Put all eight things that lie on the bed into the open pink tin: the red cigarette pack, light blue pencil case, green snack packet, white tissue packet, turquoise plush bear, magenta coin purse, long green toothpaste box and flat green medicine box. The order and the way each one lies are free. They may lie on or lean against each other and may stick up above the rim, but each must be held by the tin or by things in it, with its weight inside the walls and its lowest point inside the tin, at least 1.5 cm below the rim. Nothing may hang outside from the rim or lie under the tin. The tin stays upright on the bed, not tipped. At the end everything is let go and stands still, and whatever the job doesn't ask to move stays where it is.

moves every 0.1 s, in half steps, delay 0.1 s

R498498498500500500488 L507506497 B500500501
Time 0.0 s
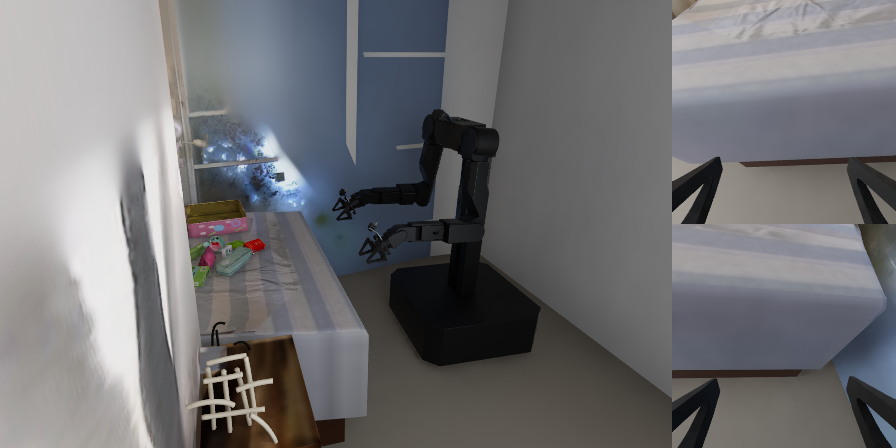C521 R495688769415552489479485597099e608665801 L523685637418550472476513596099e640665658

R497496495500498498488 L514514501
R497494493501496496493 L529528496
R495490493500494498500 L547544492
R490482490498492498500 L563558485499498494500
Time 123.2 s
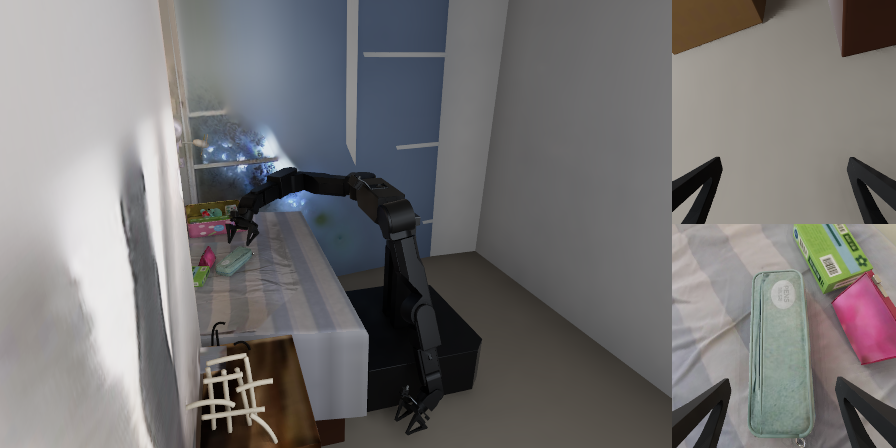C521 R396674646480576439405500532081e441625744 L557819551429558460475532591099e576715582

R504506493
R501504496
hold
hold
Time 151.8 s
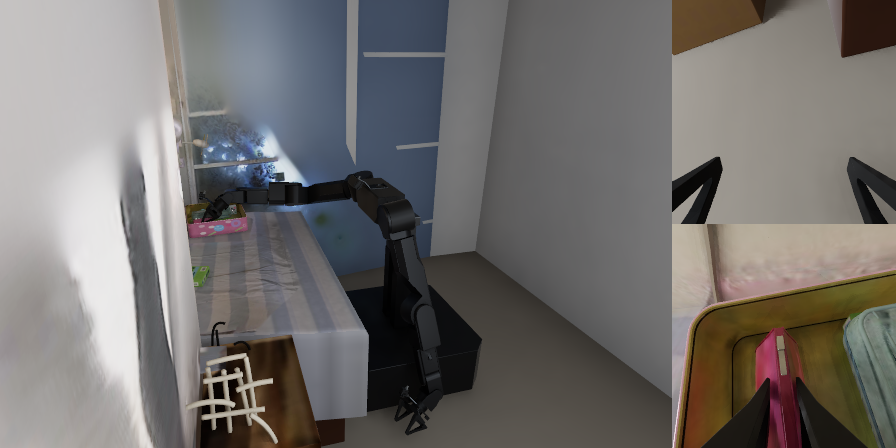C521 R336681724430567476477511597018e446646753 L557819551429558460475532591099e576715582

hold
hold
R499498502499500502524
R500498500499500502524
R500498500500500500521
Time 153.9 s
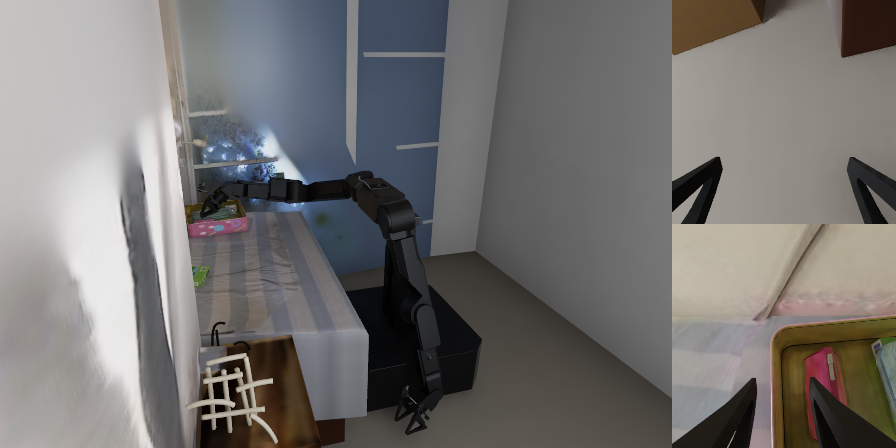C521 R339668713431566470469510594041e446643754 L557819551429558460475532591099e576715582

R529510425503480503500
R532524422503480503500e497534487
R522524442502486501500e497530487
R523520440501484502500
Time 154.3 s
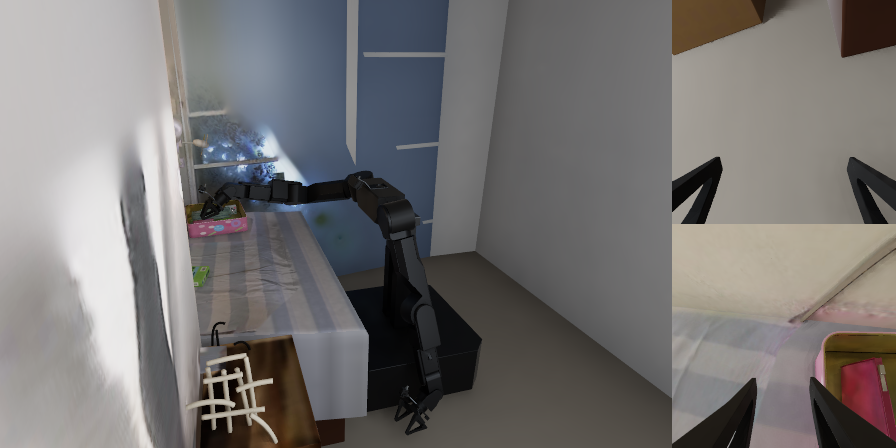C521 R344667699433564462457508590041e445645753 L557819551429558460475532591099e576715582

R523512440501482504500
R528516429503480505500
R521520446504486501500
R522520442504484501500
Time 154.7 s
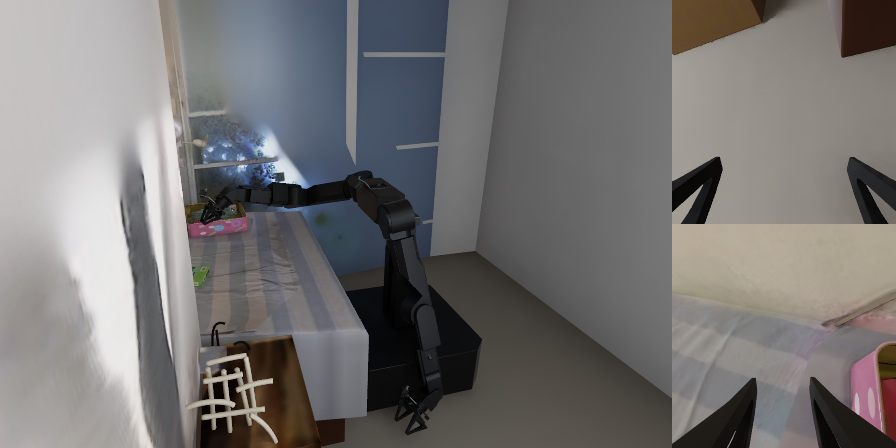C521 R348668688436562455448508585041e445648751 L557819551429558460475532591099e576715582

R523522440503482503500
R528528427503480505500
R524526444503486503500
R524526444506486502500
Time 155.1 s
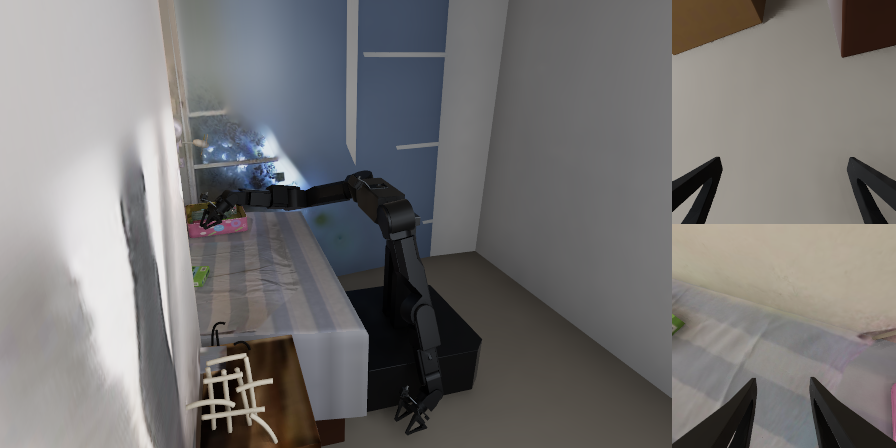C521 R351668678439560449440507580041e444650748 L557819551429558460475532591099e576715582

R525522440505482504500
R529524423505478505500e492524467
R522522444503486503500e495522474
R523522446500488500500
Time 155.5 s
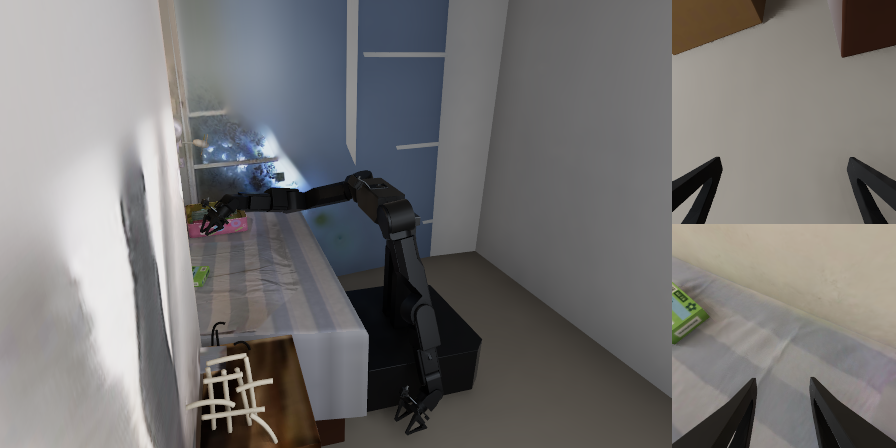C521 R356671665444560443430503571041e442652743 L557819551429558460475532591099e576715582

R523518446501484502500
R527520433501480504500
R519520445503486503500
R518522449503490503500
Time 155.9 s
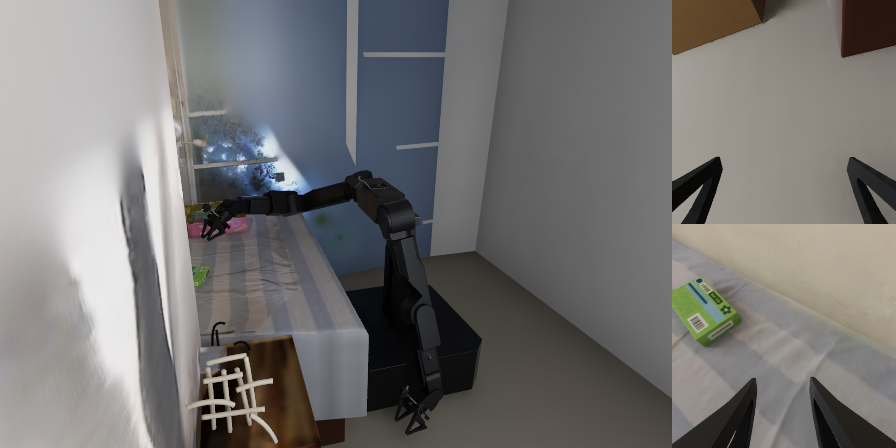C521 R360672655449558437423503564041e441653739 L557819551429558460475532591099e576715582

R516522450503488503500
R521526437503484503500
R515522452503490503500
R514518456503490503500
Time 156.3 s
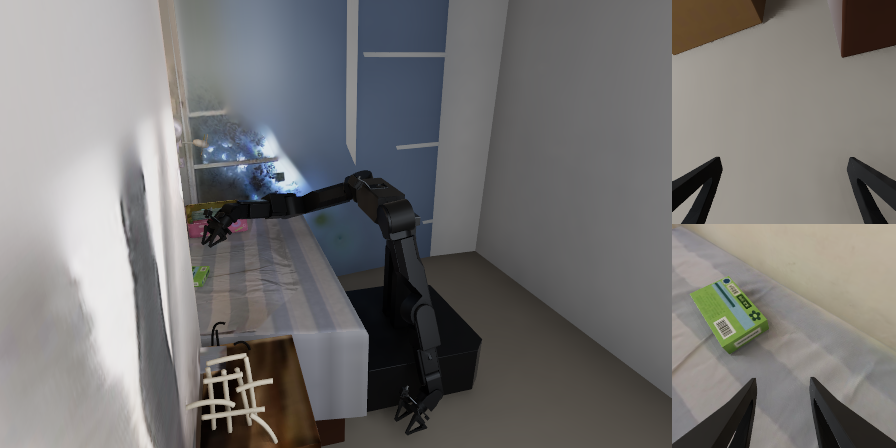C521 R365675642455557432417501556041e440654732 L557819551429558460475532591099e576715582

R512516462503490503500
R511520461503492503500e498514468
R511514466503494503500e499514473
R508508471500496500500
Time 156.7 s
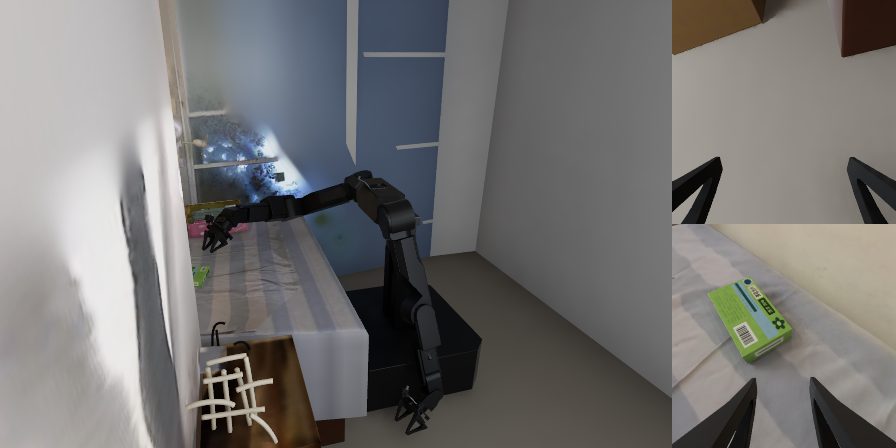C521 R367676634458557429414498550041e439655727 L557819551429558460475532591099e576715582

R505518481502496501500
R502518484
R505514483502496501500
R507514483
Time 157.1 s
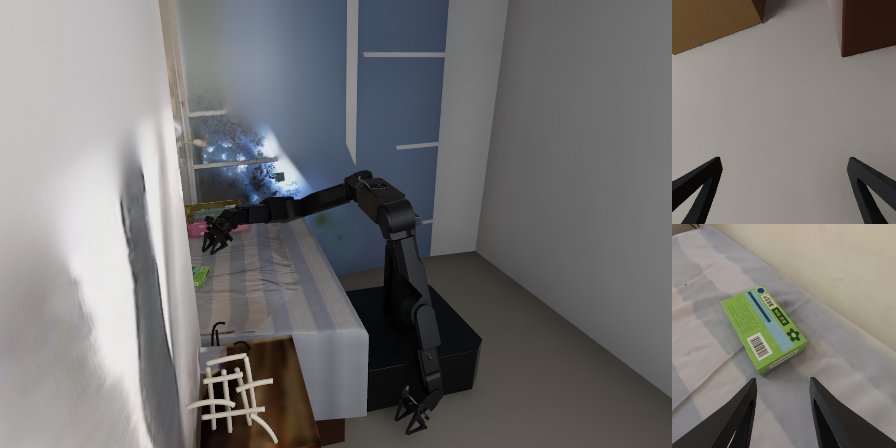C521 R369676631460556428412499548041e438656724 L557819551429558460475532591099e576715582

R500514492
R502514492
R503514490503498503500
R504514486
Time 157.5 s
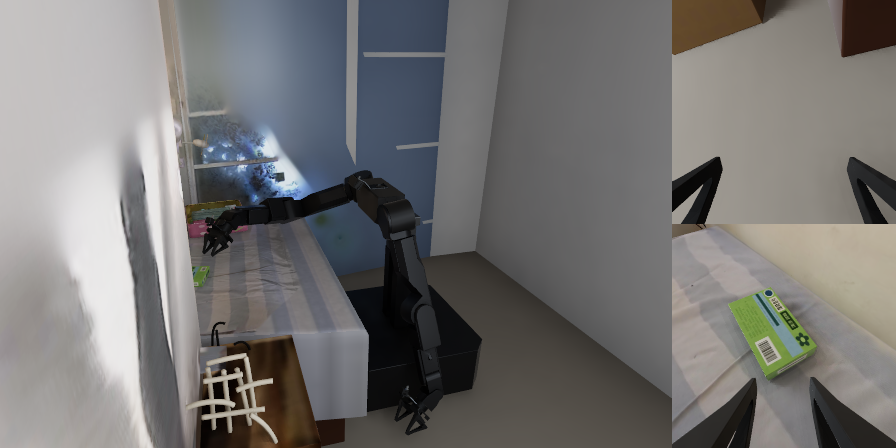C521 R370677628461556427411499546041e438656722 L557819551429558460475532591099e576715582

R503514490
R502512494
R498512499
R499512502
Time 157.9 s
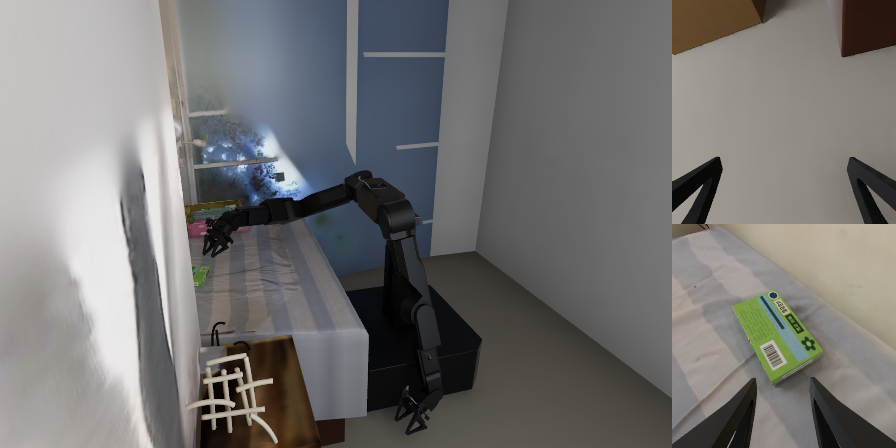C521 R370677626462556426411499546041e438656721 L557819551429558460475532591099e576715582

R498512501
R499512502
R499512502
R499512502
R499512502
R499512502
R500510500
R500506500
R500506500
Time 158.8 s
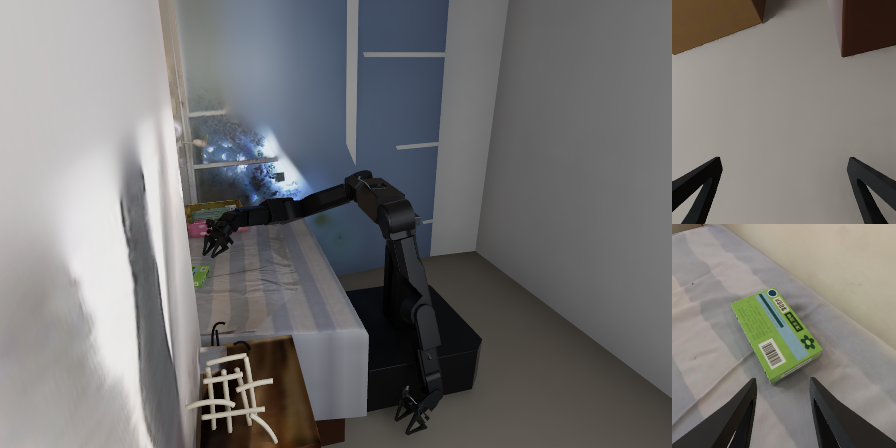C521 R370678626461556427411497546041e438655721 L557819551429558460475532591099e576715582

R500506500
R500506500
R500506500
R500506500
R500506500
R500504500
R500504500
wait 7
Re494472507
Re489442509
R495496509e487420511
R482472522502500507500e489410511
R487476517503500505500e491412504
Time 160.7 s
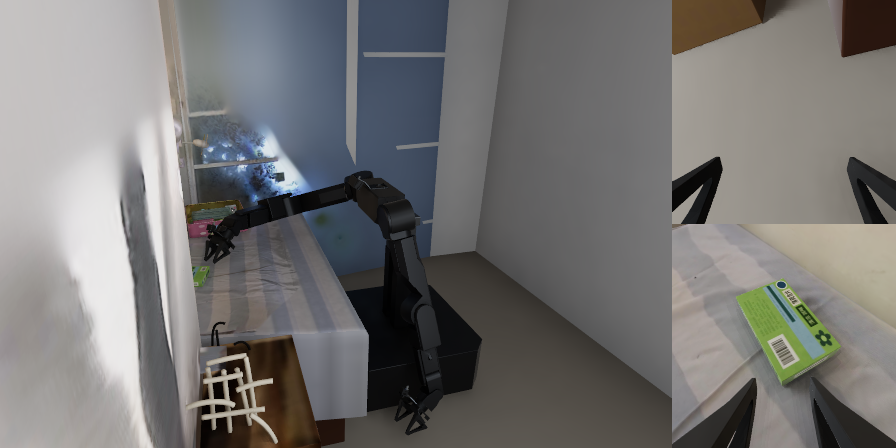C521 R372682624463557426411500545041e437649720 L557819551429558460475532591099e576715582

R492486512e495434496
R493488511
R493486511
R493484509
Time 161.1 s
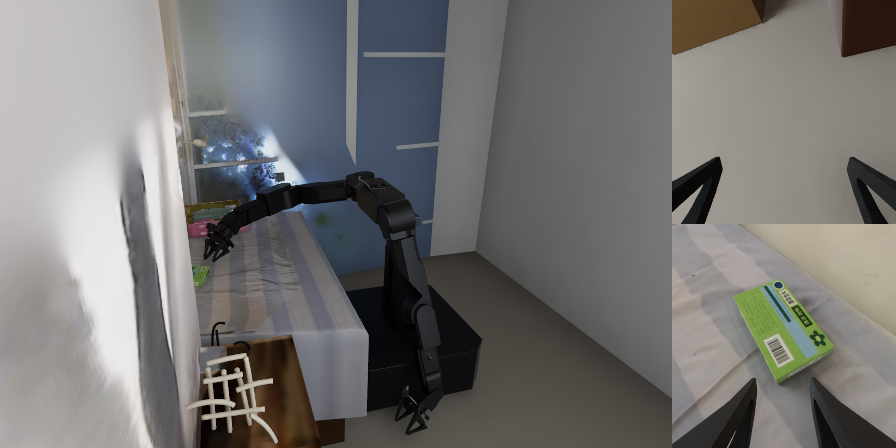C521 R372681625463558427410498544041e435637720 L557819551429558460475532591099e576715582

R492482508
R492482508
R493482509
R494482507
R493482509
R493482509
R493482509
R493482509
R493484509
R492482508
R489484503498502501540
R486484496498502501540
R476490481498502501540
